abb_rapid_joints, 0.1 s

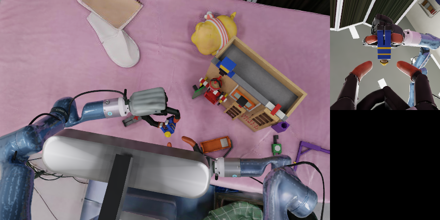R joints 60 -91 -28 -51 -126 93 -114, 307 -56 197, 55 69 47, -47 72 -51, 43, tips 29 98 121, 23 133 140, 4 69 73, -14 77 67, -32 79 67. L joints -63 -103 6 -40 105 81 -53, 360 -25 194, -35 -69 -63, 46 -71 53, 25, tips -18 95 115, -2 118 148, 7 71 81, 25 77 72, 45 80 77. Camera 228 -36 1111, 18 4 -98, 20 -98 0
T_ROB_R: MoveAbsJ [59.8,-90.9,-27.9,-51.4,-126.5,93.1,-114.0], vmax, fine, tool0;
T_ROB_R: g_MoveTo 42.7;
T_ROB_R: Set_thumb [28.6,98.0,121.5];
T_ROB_R: Set_index [22.6,132.8,140.2];
T_ROB_R: Set_middle [3.6,68.9,73.3];
T_ROB_R: Set_ring [-13.6,77.4,67.5];
T_ROB_R: Set_little [-32.5,79.4,67.4];
T_ROB_L: MoveAbsJ [-63.0,-103.2,5.8,-39.8,105.4,80.6,-52.9], vmax, fine, tool0;
T_ROB_L: g_MoveTo 25.2;
T_ROB_L: Set_thumb [-17.8,95.3,115.4];
T_ROB_L: Set_index [-2.4,118.4,148.2];
T_ROB_L: Set_middle [7.0,71.4,80.7];
T_ROB_L: Set_ring [24.7,76.8,71.6];
T_ROB_L: Set_little [45.1,79.7,77.1];

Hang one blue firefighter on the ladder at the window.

T_ROB_R: MoveAbsJ [60.6,-90.5,-27.9,-51.3,-126.4,93.0,-113.4], vmax, fine, tool0;
T_ROB_R: g_MoveTo 48.8;
T_ROB_R: Set_thumb [28.6,98.1,121.4];
T_ROB_R: Set_index [22.6,132.1,140.1];
T_ROB_R: Set_little [-32.5,79.4,67.3];
T_ROB_L: g_MoveTo 0.0;
T_ROB_L: Set_thumb [-17.7,95.2,115.5];
T_ROB_L: Set_index [-2.4,118.0,148.1];
T_ROB_L: Set_ring [24.7,76.8,71.7];
